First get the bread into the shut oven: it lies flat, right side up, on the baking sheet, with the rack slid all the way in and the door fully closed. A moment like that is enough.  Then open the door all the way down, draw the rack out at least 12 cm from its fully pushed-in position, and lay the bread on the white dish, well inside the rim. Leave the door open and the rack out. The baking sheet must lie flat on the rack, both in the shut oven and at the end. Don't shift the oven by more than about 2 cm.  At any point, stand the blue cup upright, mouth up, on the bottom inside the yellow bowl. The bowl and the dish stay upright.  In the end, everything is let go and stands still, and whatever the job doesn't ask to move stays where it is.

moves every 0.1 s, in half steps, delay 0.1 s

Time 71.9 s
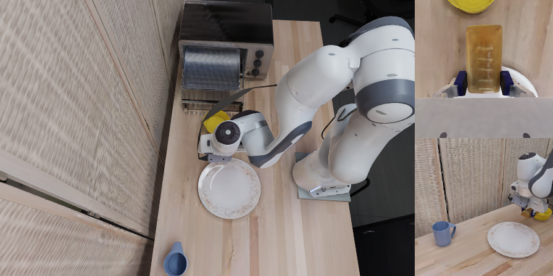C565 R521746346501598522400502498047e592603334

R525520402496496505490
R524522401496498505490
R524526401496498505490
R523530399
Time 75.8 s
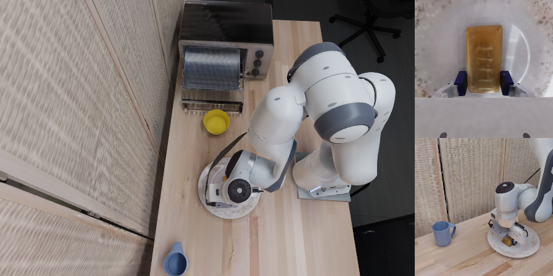C565 R527767312498598521400499496047e568613329

R503500500500500500525
R503500500500500500517
R494498499
R492496499
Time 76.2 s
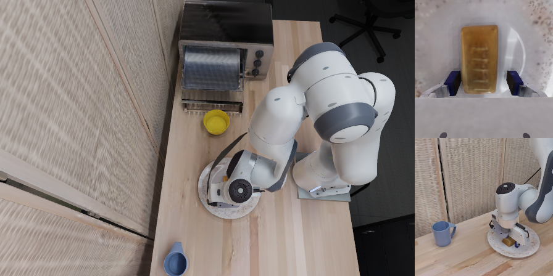C565 R529768313499598521400500496071e569613329

R490496500
R490496500
R491462501
R493430500
R484400492
R482380493505496504500
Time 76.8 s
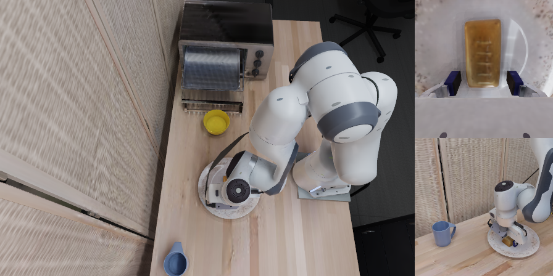C565 R526764309501598518400501498071e573611328

R477392485505496504500
R471414474502496503500
R464442464500498500495
R457462457499498498495
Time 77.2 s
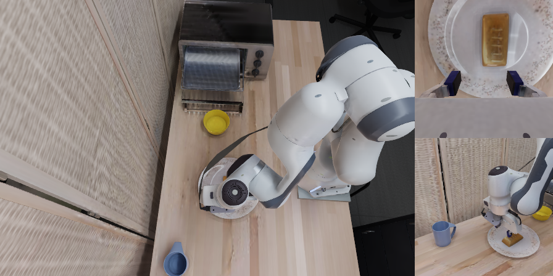C565 R521750303498599517400498497069e583606326

R445472451498498497495
R439478443498498497500
R437482437496498495500
R438488432495498494500
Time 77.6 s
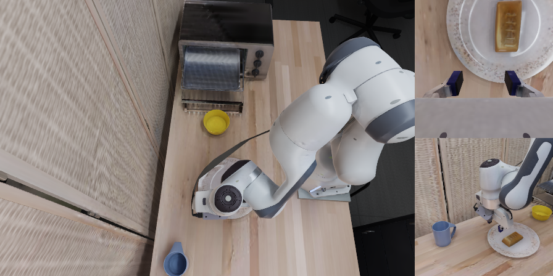C565 R513745295496599515400496498064e584606325

R437492430494498492495
R434492429494496492495
R432492431494498492495
R432492431494498492500
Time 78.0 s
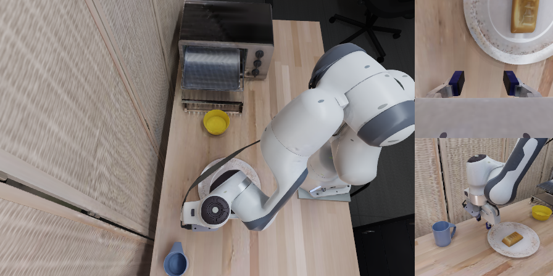C565 R505743285496599512400496497059e579608323

R433490432495498494500
R435490431495498494500
R435490431495498494495
R434488429495498494495
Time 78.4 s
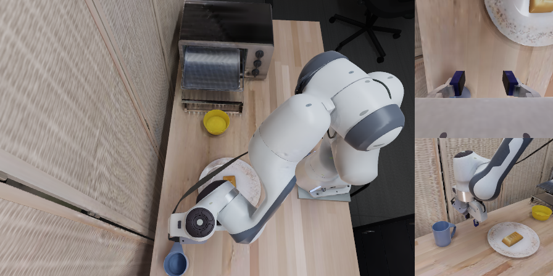C565 R497740276496600509400496497057e573611322

R432488431494498492495
R432490431494500492500
R431490432494500492500
R431490432495500494500
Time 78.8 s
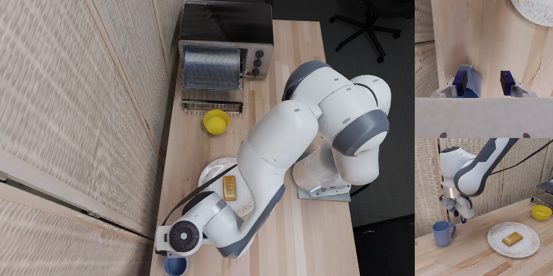C565 R487737264497600505400497497051e567615320

R429490430495498494494
R431492432495500494495
R447496452497500492500
R451500457497500492500
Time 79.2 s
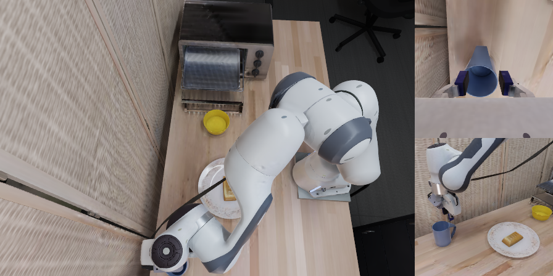C565 R479734254497600503400497496046e561620317

R456502463495500494500
R457502465495500494500
R463502473496500495500
R470510480498500494500
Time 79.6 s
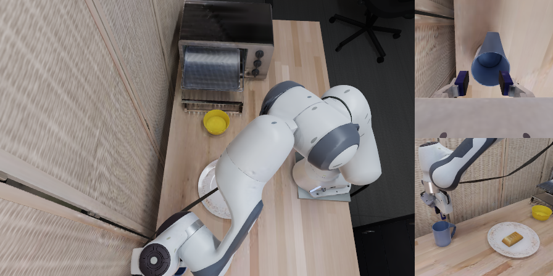C565 R474734249497600500400497497046e557624316

R475516486
R480520493501498494500
R481522494
R480522497
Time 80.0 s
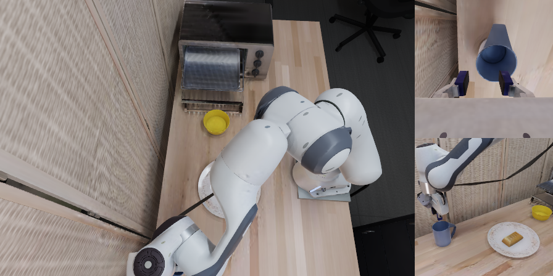C565 R472736246498600499400498497046e554627315

R480520497
R480520500
R481514504
R481510509
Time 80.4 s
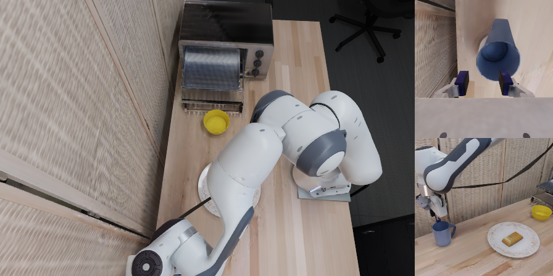C565 R471738244499600498400499497046e553629314

R483506510
R484504512
R485504511
R487504509
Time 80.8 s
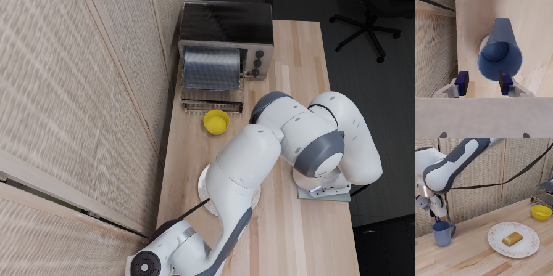C565 R471739245500600499400499497046e552630314

R490506507
R495504504
hold
hold
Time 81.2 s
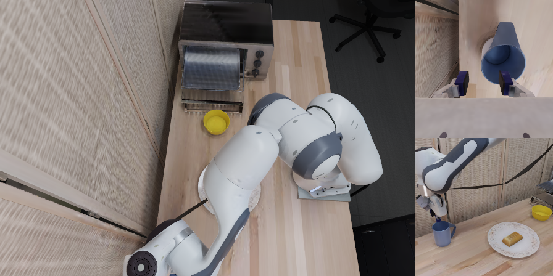C565 R469739246500600500400500496046e551631313

hold
hold
R500516503
R498534504
R498532504
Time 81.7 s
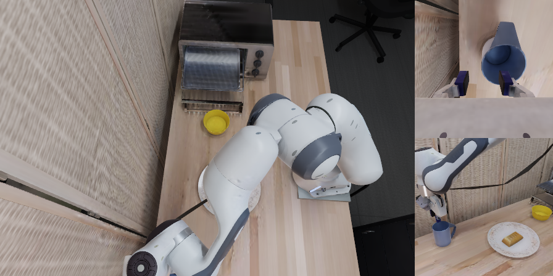C565 R469740246500600500400500496046e551631313

R496540501
R493540498
R490538497
R491528494
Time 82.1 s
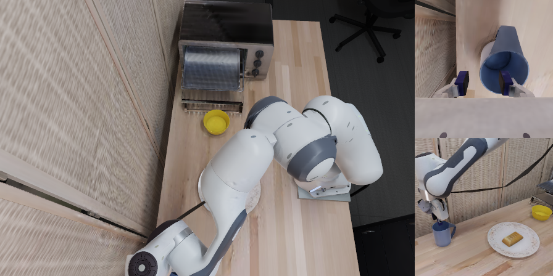C565 R470746247501600501400501495046e549633312

R491524494
R491522494
R492522496496504505500
R492522496496504505500
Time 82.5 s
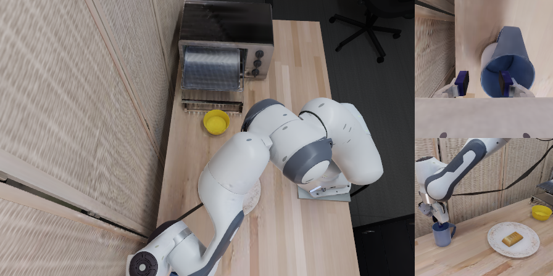C565 R469749247501600501400502495046e548635312

R492524496
R494522495
R494516495
R495510494
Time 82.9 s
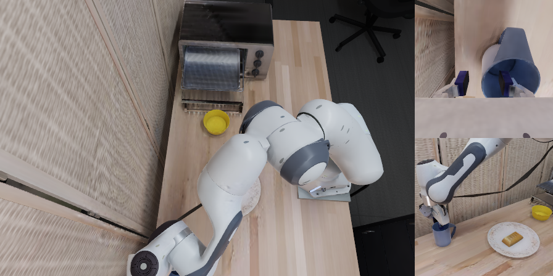C565 R469752247501600501400501495046e547637312

R495504494
R495502494
R495502494
R496502495
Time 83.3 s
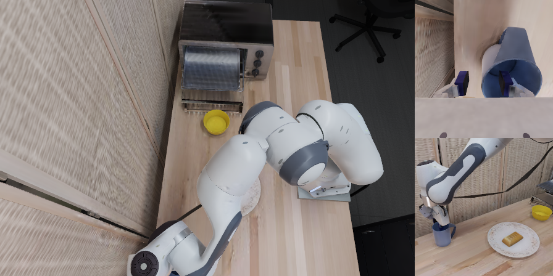C565 R469752247501600501400501495046e547637312

R498504497
hold
hold
hold
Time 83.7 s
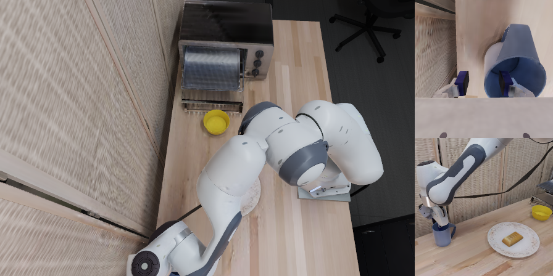C565 R468753246499600500400499497046e547637312

hold
R504498502
R504498502
R504498502
R502498503
R501498502
R501496502
R501496502
R501496502
R501496502
R501496502
R501496502
R501496502
R501496502
R501496502
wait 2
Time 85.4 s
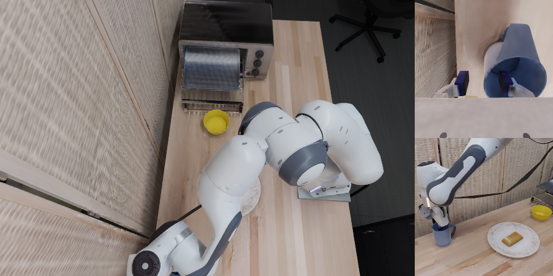C565 R468753246499600500400499497046e547637312

hold
hold
hold
hold
R498500501500500497460
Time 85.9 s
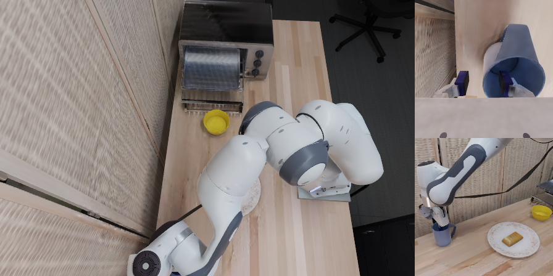C565 R468752246499600500400499497046e547637312

R500500500500500497460
R500500500500500497469
R500500500500500497489
hold
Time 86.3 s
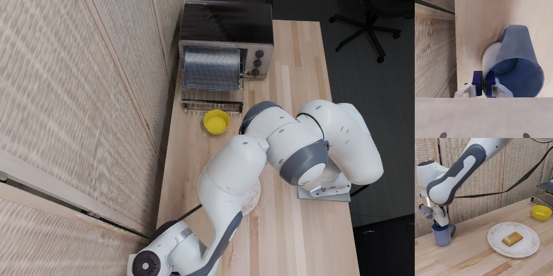C565 R468752247499600500400499497004e547637312

hold
hold
R500464500
R500424503
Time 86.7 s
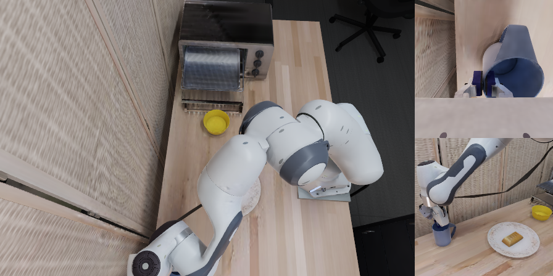C565 R468752247500600501400500497004e548636312

R507406527
R515400551
R527424574
R537452592
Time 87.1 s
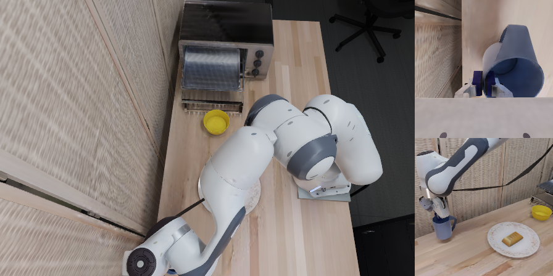C565 R467740252499600502400499498004e551630315

R543476597
R546488593494498499497
R542492588491496501497
R542490585491496501497
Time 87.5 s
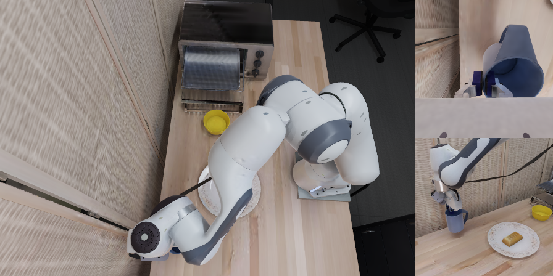C565 R471738268501600503400501498004e557623321

R540488585492498503497
R540484585492498503497
R538484583492498503497
R537484585492498503497
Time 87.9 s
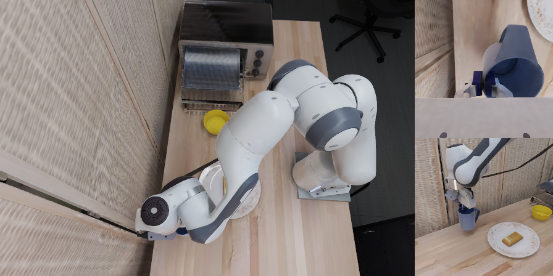C565 R475739280501600503400501497004e561619326

R537484585492498503497
R534484584494498505497
R534484584494498505497
R533484582494498505497
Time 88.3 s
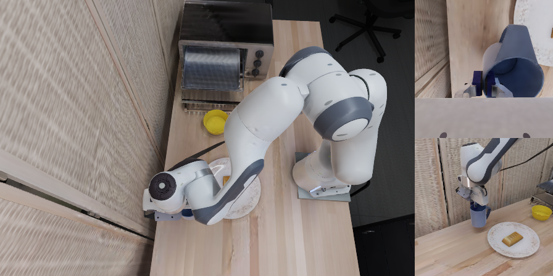C565 R480738296502600502400502497004e567614331

R533484582494498505497
R531484584495498506497
R530484585496498505497
R531484586496498505497
